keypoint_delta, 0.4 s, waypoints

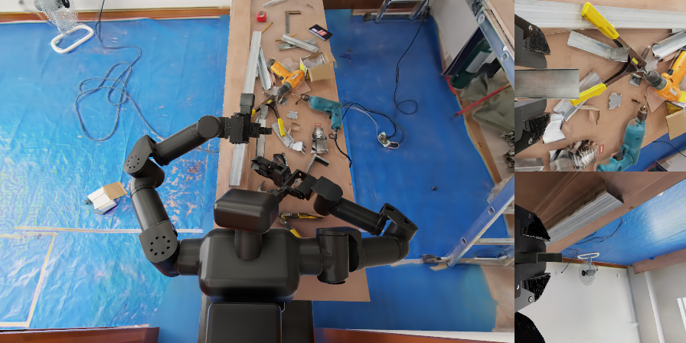R -34 1060 588, -78 27 56, -12 -95 30, 10. L -8 991 706, 32 78 53, 94 -20 -27, 36. Camera 1182, -2 89 46, 100 2 0

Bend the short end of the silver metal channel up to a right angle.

R503497515500501495504523494 L500499501466507509534493490
